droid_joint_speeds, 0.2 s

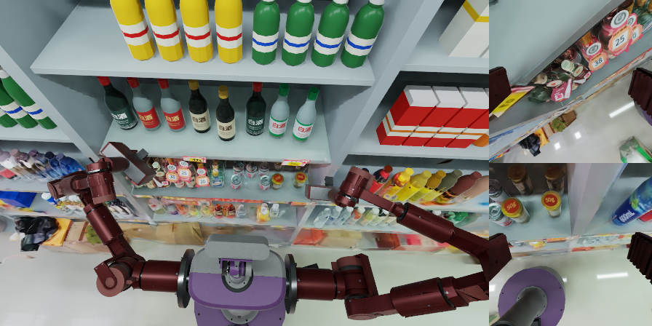R joints 80 54 -31 -118 122 79 69, 334 -312 301, 53 -8 -84, -7 -100 5, 92. L joints -25 51 -43 -114 -99 127 -36, 377 373 381, 57 0 -82, -52 -77 -37, 92. Camera -116 -22 1194, 53 2 -85, 5 -100 1

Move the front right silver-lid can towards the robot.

[0.09, 0.94, 0.12, -0.11, -0.22, -0.85, 0.85, 0.00, 0.00, 0.00, 0.00, 0.00, 0.00, 0.00, 0.00, 0.00]
